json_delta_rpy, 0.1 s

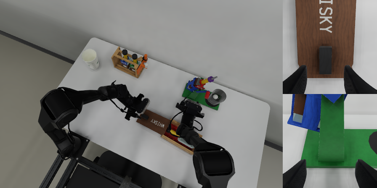R 453 -162 49, 88 1 -47, 1 -100 0, 59. L 277 59 59, -5 -53 -84, -100 10 -1, 42. Camera 109 -19 869, 31 14 -94, 42 -91 0

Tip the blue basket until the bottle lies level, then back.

{"right": {"position": {"x": 1.4, "y": -0.5, "z": -1.0}, "grip": 0.60}}
